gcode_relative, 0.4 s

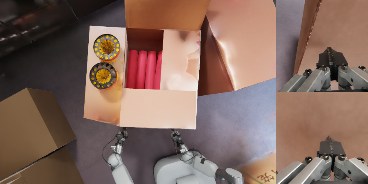R 465 26 393, 94 16 -30, 26 -91 32, 0. L 580 405 476, 75 -45 -49, -29 -88 37, 0. Camera 723 268 1794, 8 -2 -100, -24 -97 0

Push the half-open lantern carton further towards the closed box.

T1 G91 G1 X1.3 Y-7.0 Z-2.2
T2 G91 G1 X1.2 Y-2.3 Z-1.2
